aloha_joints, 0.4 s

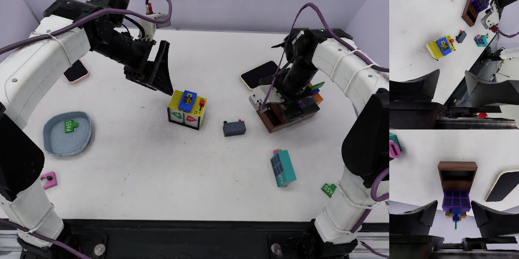R joints 6 116 96 -72 1 -108, 393 -298 82, -2 -1 -100, 91 41 -3, 95. L joints -18 111 105 -60 41 5, 363 74 194, 9 -71 -70, -56 -62 56, 72. Camera -2 8 698, 44 -3 -90, 0 -100 3
[-0.310, 1.943, 1.831, -1.051, 0.714, 0.084, 0.76, 0.109, 2.022, 1.674, -1.253, 0.019, -1.877, 1.00]

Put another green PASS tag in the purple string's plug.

[-0.133, 1.848, 1.656, -1.122, 0.477, -0.450, 0.60, 0.110, 2.008, 1.814, -1.376, 0.021, -1.876, 1.00]
